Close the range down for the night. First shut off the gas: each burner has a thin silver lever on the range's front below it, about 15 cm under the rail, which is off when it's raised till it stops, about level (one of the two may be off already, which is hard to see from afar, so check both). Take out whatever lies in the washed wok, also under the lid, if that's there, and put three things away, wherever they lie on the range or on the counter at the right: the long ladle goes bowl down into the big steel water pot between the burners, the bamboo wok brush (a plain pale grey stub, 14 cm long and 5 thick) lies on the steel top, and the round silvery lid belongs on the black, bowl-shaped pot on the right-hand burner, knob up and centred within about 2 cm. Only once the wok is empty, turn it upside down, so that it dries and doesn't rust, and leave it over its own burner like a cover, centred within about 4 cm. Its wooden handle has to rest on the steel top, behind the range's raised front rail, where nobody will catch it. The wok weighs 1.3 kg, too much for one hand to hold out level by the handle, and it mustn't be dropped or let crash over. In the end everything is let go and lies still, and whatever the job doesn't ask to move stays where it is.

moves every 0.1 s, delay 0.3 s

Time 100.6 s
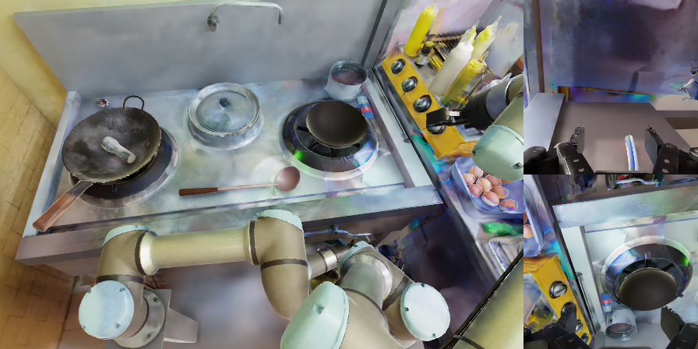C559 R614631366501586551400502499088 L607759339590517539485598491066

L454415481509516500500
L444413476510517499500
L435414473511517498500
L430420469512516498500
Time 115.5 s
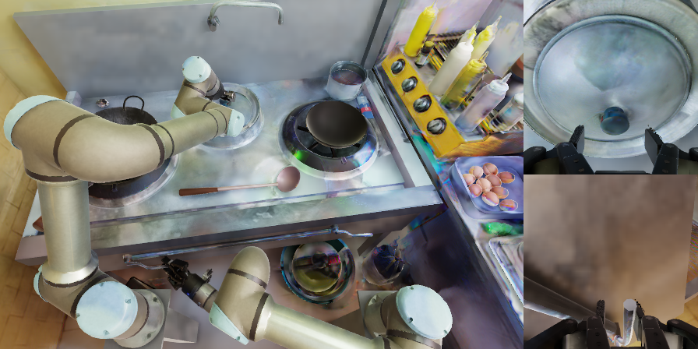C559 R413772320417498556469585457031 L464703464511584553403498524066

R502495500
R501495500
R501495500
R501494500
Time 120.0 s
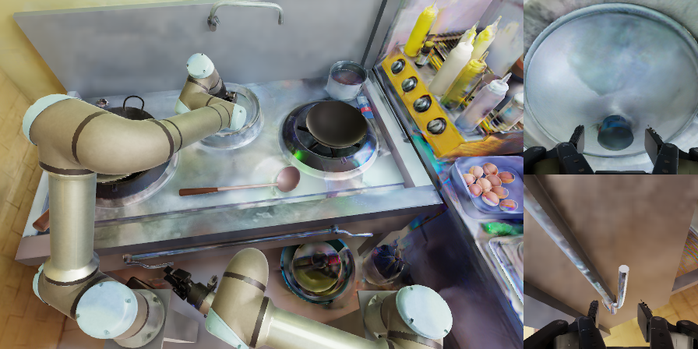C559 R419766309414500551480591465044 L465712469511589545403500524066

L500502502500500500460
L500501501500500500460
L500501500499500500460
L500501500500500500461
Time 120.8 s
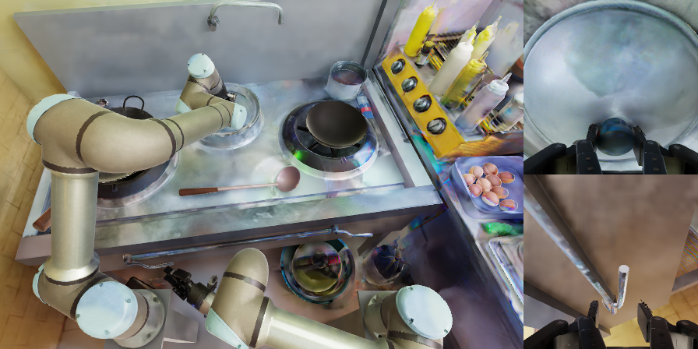C559 R419766309414500551480591465044 L465713469511589544403500524040

L501479501499500500490
L500480500
L501480500
L500480500
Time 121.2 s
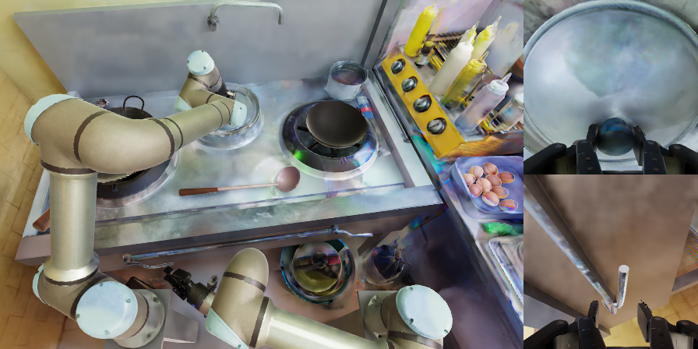C559 R419766309414500551480591465044 L465710469511589544403500524040

L500483501
L500490501
L500495501
L500497500
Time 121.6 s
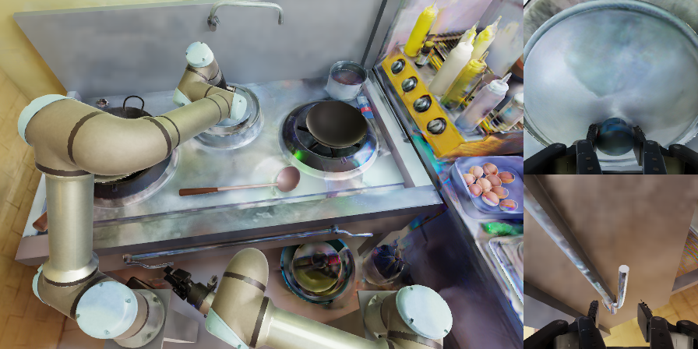C559 R419766309414500551480591465044 L465704469510590543403500524040

L501497500
L500497500
L500498500
L500498500
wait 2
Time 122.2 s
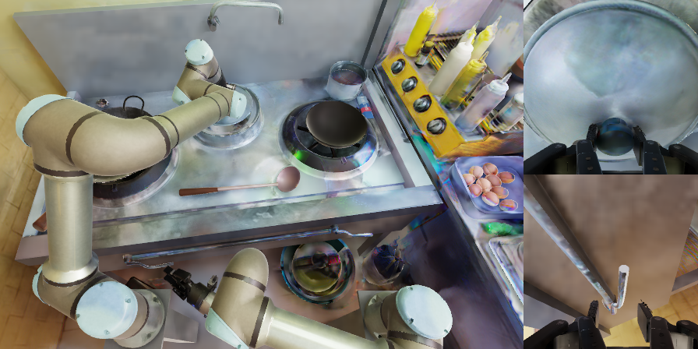C559 R419766309414500551480591465044 L465703469510590543403500524040

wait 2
L513499502499502500490
L549495506499506500490
L600490508500513500490
L647487503500518500490
L606491499500513500490
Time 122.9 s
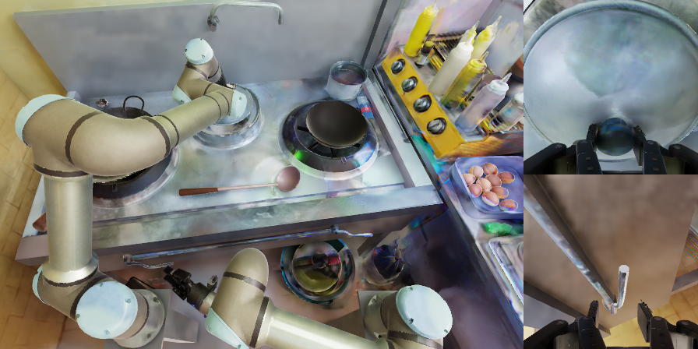C559 R419766309414500551480591465044 L467702470511590542403500525040

L622491487500515500490
L638491472500518500490
L626490474500516500490
L616493463499515501490
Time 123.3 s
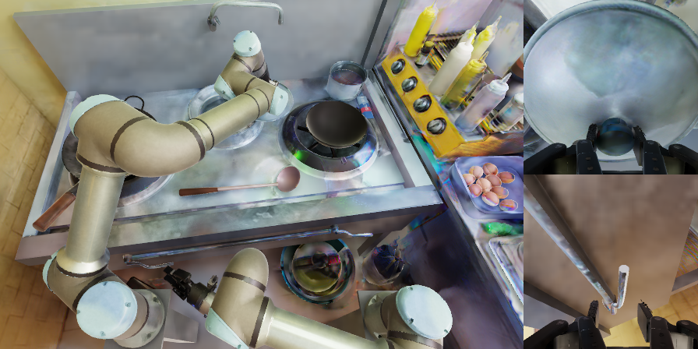C559 R419766309414500551480591465044 L508697470518590540409500542040

L611494455500514501490
L600493459500513500490
L571498464500510500490
L544499475500507500490
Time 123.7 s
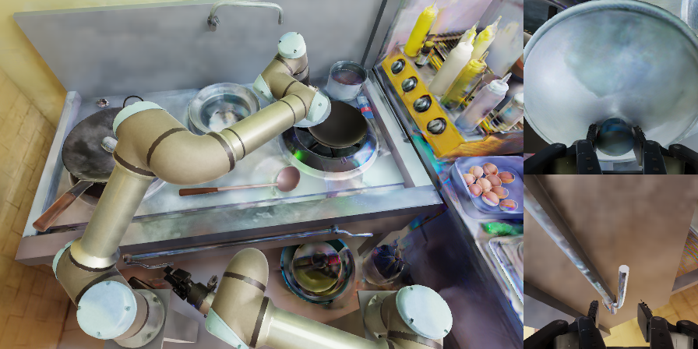C559 R419766309414500551480591465044 L551694458526590535419500558040

L539499479500506500490
L510502494
L501502500
hold
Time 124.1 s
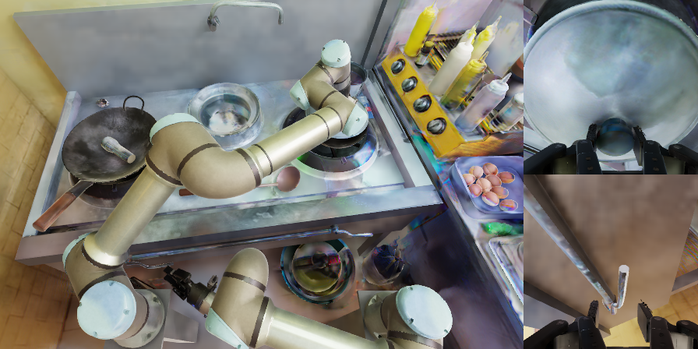C559 R419766309414500551480591465044 L578691444530590532427500568040

L500502500
L500502500
hold
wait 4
L501506500
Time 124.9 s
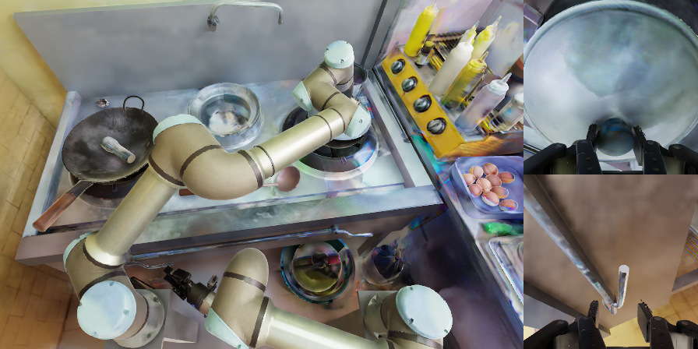C559 R419766309414500551480591465044 L579692444530590532428500569040

L501512501
L501517501
L501517501
L501515501499500501490
L501511500
L500507500
L500504500
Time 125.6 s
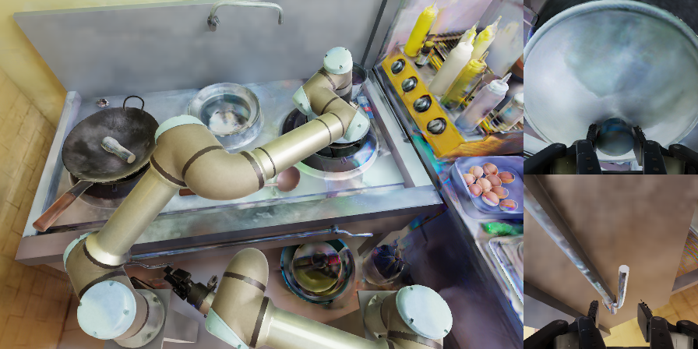C559 R419766309414500551480591465044 L580697444530590531428500569040

L500504500
L500503500500500500533
L500502500500500500533
L500501500500500500533
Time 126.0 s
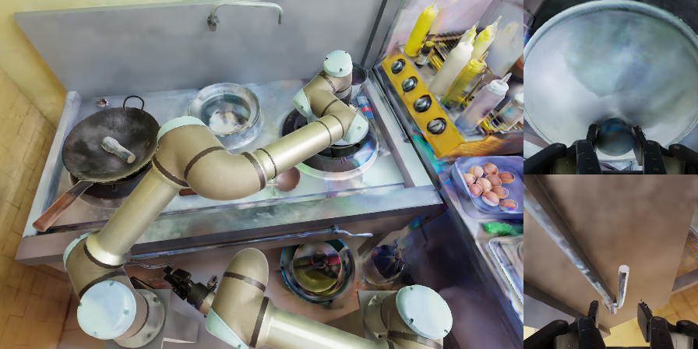C559 R419766309414500551480591465044 L580700444530590531428500569040

L500501500500500500525
L499494499500500500512
L499488498
L498482498
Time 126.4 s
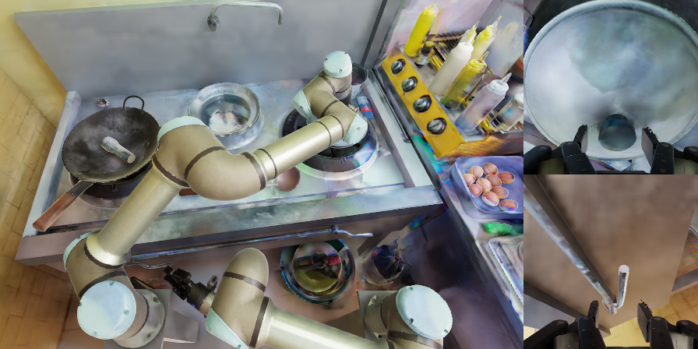C559 R419766309414500551480591465044 L580701444530590531428500569066

L499479498
L499479498
L499479498
L500484499
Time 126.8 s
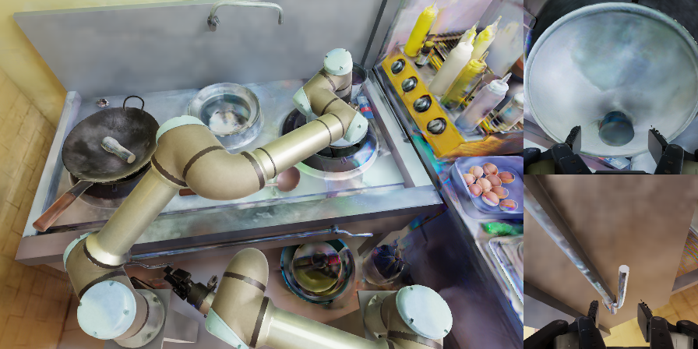C559 R419766309414500551480591465044 L579698444529591531428500569072

L501490499
L501495500
L501496499
L501496499
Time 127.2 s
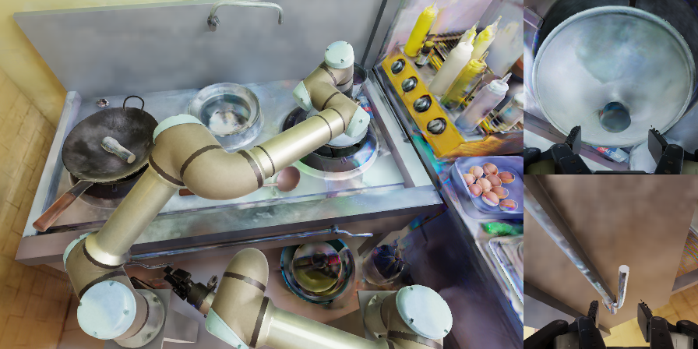C559 R419766309414500551480591465044 L579693443529591531428500569072

L501498499
hold
hold
hold
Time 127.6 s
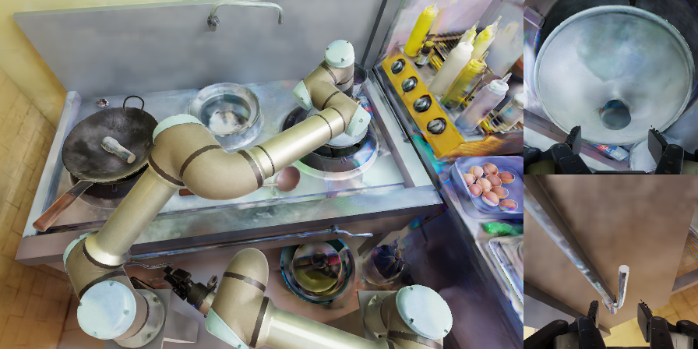C559 R419766309414500551480591465044 L579692443530590531428500569072

L498501499
L492503496500502502500
L483506490499504504500
L473508484499508507500
L464512478498510508500
L455515472497512509500
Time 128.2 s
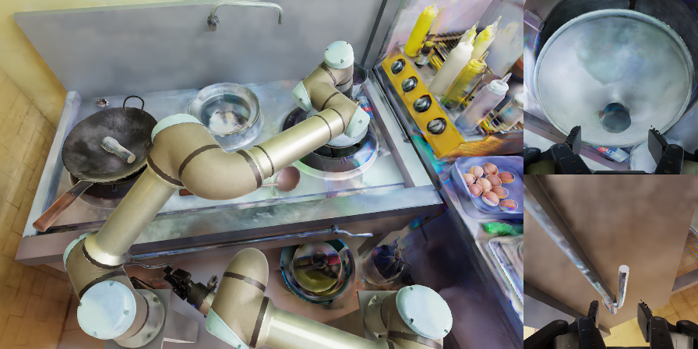C559 R419766309414500551480591465044 L578692442529591530428499570072

L447517466496513510500
L440519460496515510500
L434522454496516511500
L429524449495517510500
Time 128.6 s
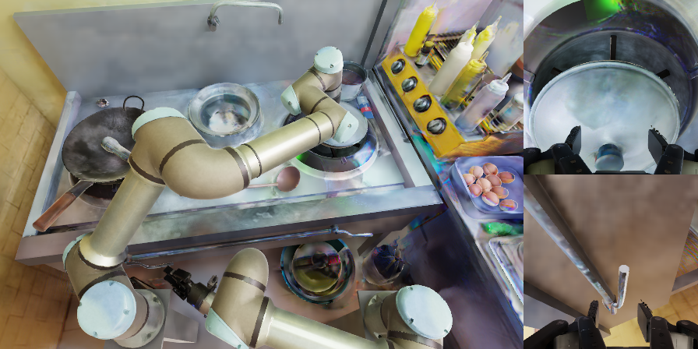C559 R419766309414500551480591465044 L564697434523594525438494578072

L425524445494517510500
L424524443494516509500
L425525442494516509500
L427525443494515508500
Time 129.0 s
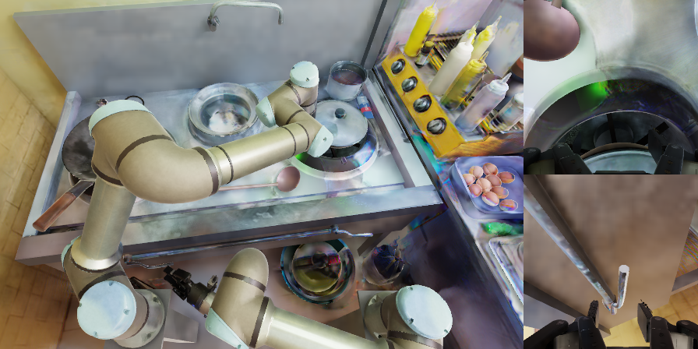C559 R419766309414500551480591465044 L540705417514598516456492590072

L432523446494514507500
L440520450494512505500
L450517458495510504500
L462513468496507503500
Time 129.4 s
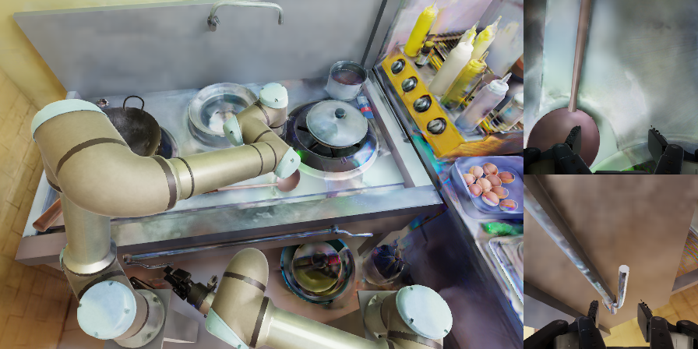C559 R419766309414500551480591465044 L513714397505600506476495597072

L476508481498504502500
L489503492
L497501499
hold
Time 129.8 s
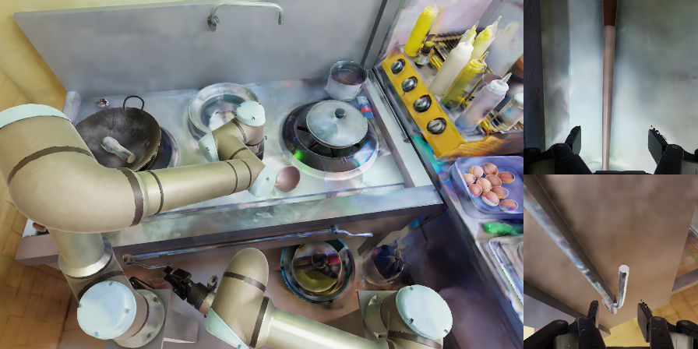C559 R419766309414500551480591465044 L496720383500600500487500599072

hold
hold
L499506500500500500468
L499512500500500500468
L499518499499500500469
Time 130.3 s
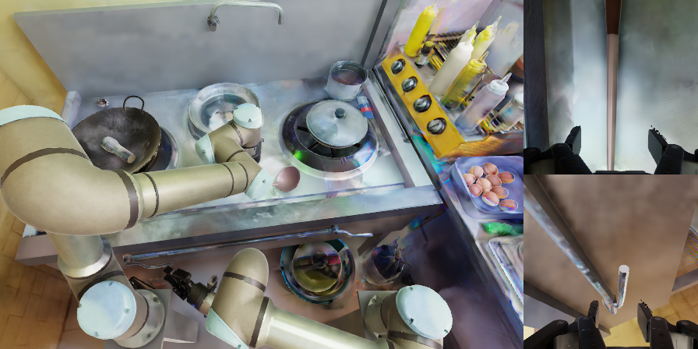C559 R419766309414500551480591465044 L494721382500600500488500599072

L500518499499500500486
L500515499
L500515499
L500516499
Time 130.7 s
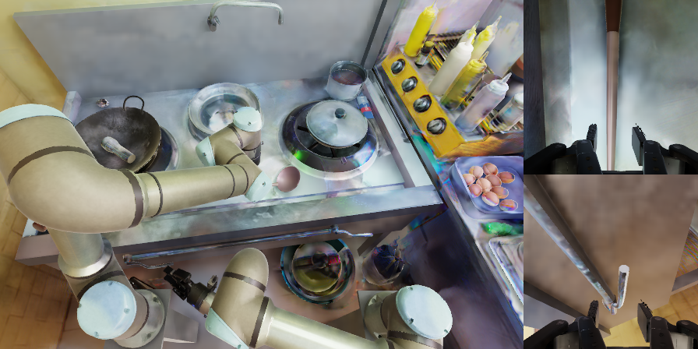C559 R419766309414500551480591465044 L494725382500600500488500599040

L500518499
L500517499
L500515499
L500511499
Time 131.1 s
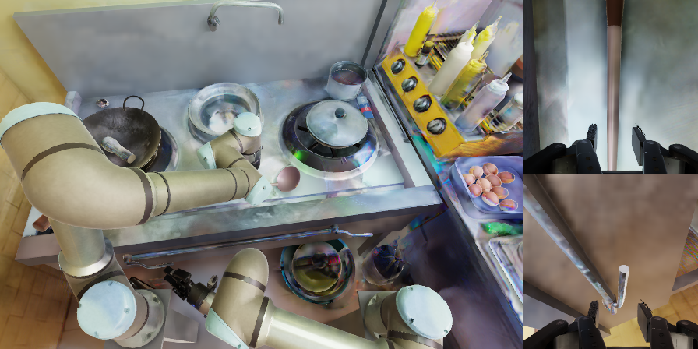C559 R419766309414500551480591465044 L494730381500600500488500599040

L500508499
L500504499500500501460
L500502499500500501460
L501500499500500500461
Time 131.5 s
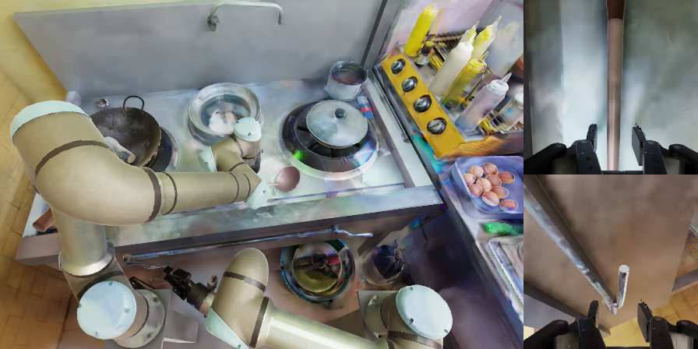C559 R419766309414500551480591465044 L494735381500600500488500599040

L501500500500500500477
L501500500500500500484
L500500500500500500484
L501494500500500500484
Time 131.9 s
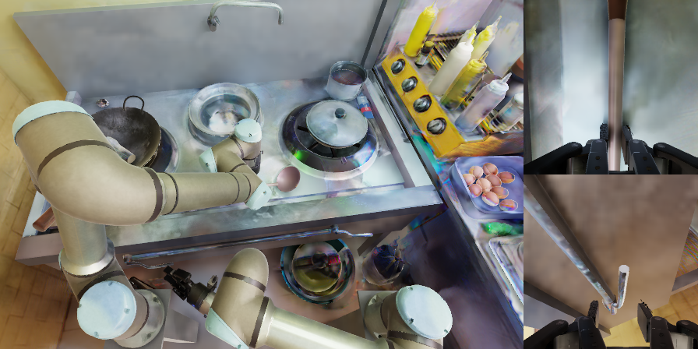C559 R419766309414500551480591465044 L494735381500600500488500599017

L501488500
L500482500
L500481501
L500482501
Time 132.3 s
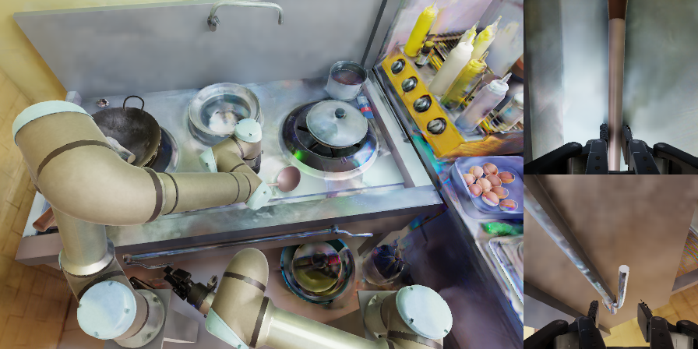C559 R419766309414500551480591465044 L494735381499600499488501599017

L500482501
L500482501
L501485501
L500492501
